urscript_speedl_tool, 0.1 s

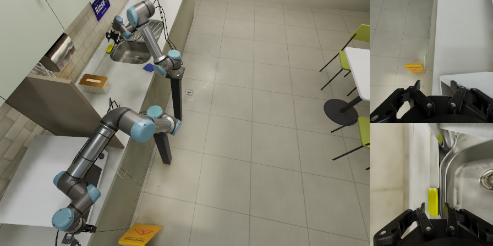R -751 1211 1614, -52 85 10, 83 53 -16, 58. L -537 1106 -32, -17 97 -15, -98 -15 13, 87. Camera 1293, 0 87 49, 100 0 0

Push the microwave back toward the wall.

speedl(in_tool([0.000, 0.000, 0.000, 0.00, 0.00, 0.00]), a=5) # right
rq_move(86) # right
speedl(in_tool([0.003, 0.001, 0.001, 0.00, 0.00, 0.00]), a=5) # left
rq_move(0) # left
